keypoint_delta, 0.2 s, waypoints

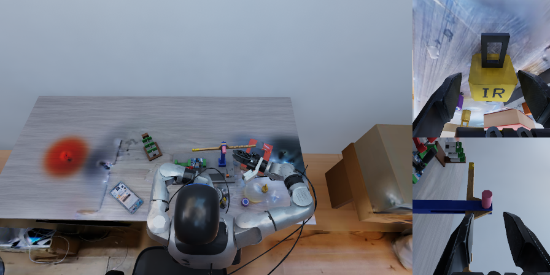R 98 833 399, -89 1 45, -1 -100 1, 33. L 40 1020 267, 23 97 11, -48 1 88, 67. Camera 1049, -2 87 50, 100 2 0

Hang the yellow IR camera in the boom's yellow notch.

R500500499501503502501494501 L503509500495498506501500499
